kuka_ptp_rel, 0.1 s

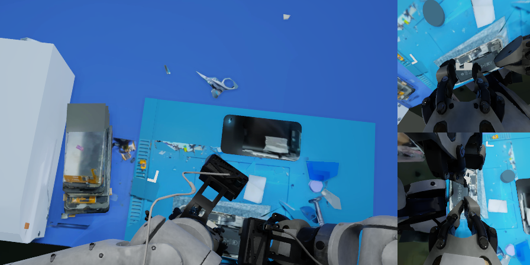R joints -90 -40 60 -119 -60 -36 33, 263 -76 31, 16 74 -66, 98 -20 0, 0. L joints 47 -68 -15 -111 56 42 -80, 285 -8 28, 24 -18 -95, -59 -81 1, 35. Camera 227 4 885, 25 -1 -97, -2 -100 0

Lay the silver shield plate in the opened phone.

R: PTP_REL {A1 0.14, A2 -0.08, A3 -0.12, A4 0.19, A5 0.22, A6 0.07, A7 0.49}
L: PTP_REL {A1 -0.21, A2 -0.11, A3 0.23, A4 0.19, A5 -0.26, A6 0.12, A7 0.06}
L: GRIP(47.7)
